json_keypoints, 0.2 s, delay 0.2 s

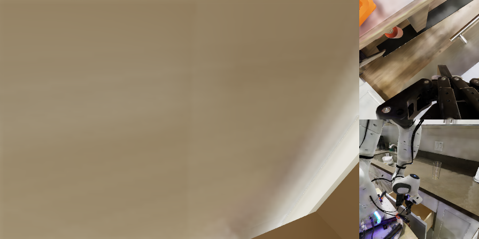R 209 -75 -180, -21 8 -97, 52 85 -5, 0. Camera 294 -947 997, 14 81 -58, 99 -17 0
{"arm": {"points": [234.3, -83.8, -63.1, 203.8, -83.3, -179.6, 214.3, -66.3, -180.6]}}

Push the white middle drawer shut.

{"arm": {"points": [259.1, -85.5, -99.7, 232.0, -76.5, -216.7, 242.4, -59.4, -216.1]}}
